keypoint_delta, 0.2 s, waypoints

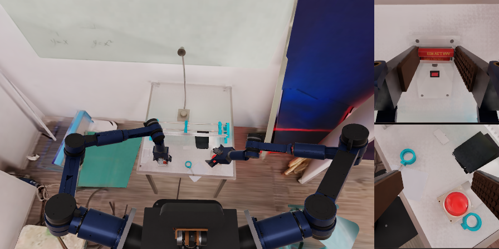R 145 1211 489, -47 82 32, 56 0 83, 75. L -130 1305 487, -1 100 0, -100 -1 7, 43. Camera 1334, 1 87 50, 100 -1 0

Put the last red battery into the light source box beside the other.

R500500500498500496503500504 L501500499507501501497500500
